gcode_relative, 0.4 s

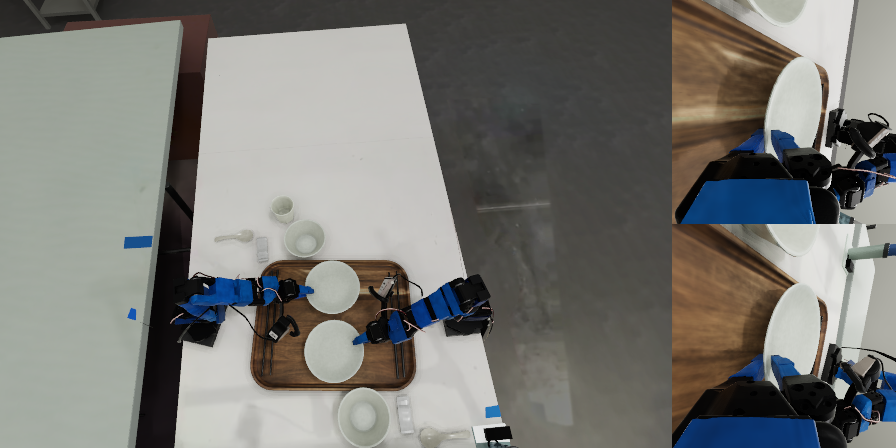R -70 -55 61, -22 80 -56, -16 54 83, 3. L 56 49 62, 18 -81 -56, 11 -54 83, 3. Camera -197 -26 912, 46 1 -89, -2 -100 -2

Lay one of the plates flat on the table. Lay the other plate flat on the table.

T1 G91 G1 X0.5 Y-0.2 Z-0.6 A0.7 B0.2 C0.0 S0.0
T2 G91 G1 X0.5 Y-0.5 Z-1.0 A-0.8 B-0.2 C0.0 S0.0
